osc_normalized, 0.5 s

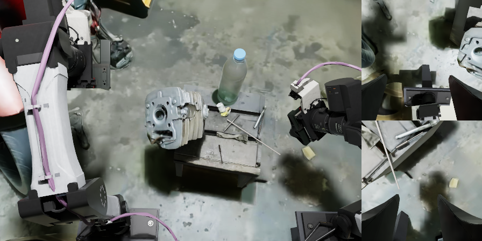R 256 -190 123, 49 34 -80, 64 -77 6, 53. L 276 356 302, 45 0 -89, 1 -100 0, 87. Camera -71 132 872, 41 1 -91, 2 -100 0

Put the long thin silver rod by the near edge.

[-0.019, 0.218, -0.248, 0.003, -0.048, 0.275, 0.00, 0.000, 0.000, 0.000, 0.000, 0.000, 0.000, -1.00]
